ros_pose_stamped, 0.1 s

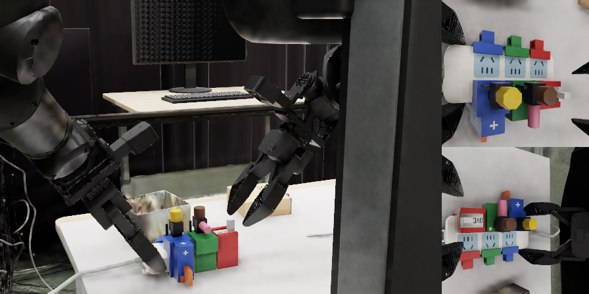R 202 10 81, 1 64 -77, 100 -3 -1, 60. L 233 149 13, -1 -58 -82, -100 2 0, 69. Camera -599 405 400, 89 -40 -21, -41 -91 0
right_pose: {position: {x: 0.2017, y: 0.0104, z: 0.0814}, orientation: {x: -0.675, y: -0.656, z: -0.238, w: 0.239}}
right_gripper: {position: 0.0599}
left_pose: {position: {x: 0.2330, y: 0.1487, z: 0.0131}, orientation: {x: 0.666, y: -0.681, z: 0.213, w: 0.216}}
left_gripper: {position: 0.0692}

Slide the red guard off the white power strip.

right_pose: {position: {x: 0.2030, y: 0.0209, z: 0.0699}, orientation: {x: -0.676, y: -0.654, z: -0.245, w: 0.236}}
right_gripper: {position: 0.0602}
left_pose: {position: {x: 0.2331, y: 0.1487, z: 0.0131}, orientation: {x: 0.667, y: -0.681, z: 0.213, w: 0.215}}
left_gripper: {position: 0.0283}
